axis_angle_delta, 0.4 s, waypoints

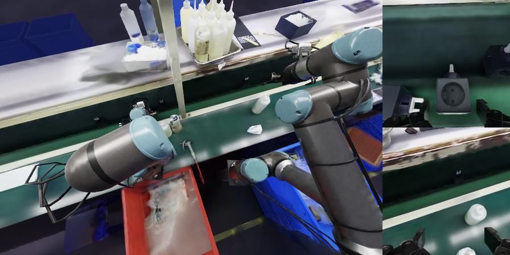R 377 -359 424, 49 1 -87, 2 -100 1, 87. L 379 358 70, 47 17 -87, 33 -94 0, 72. Camera -67 4 873, 41 4 -91, 4 -100 -2

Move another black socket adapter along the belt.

left position: 1.7 0.5 -2.9; rotation: -0.03 -0.35 -0.94 0.1; gripper: 7.2
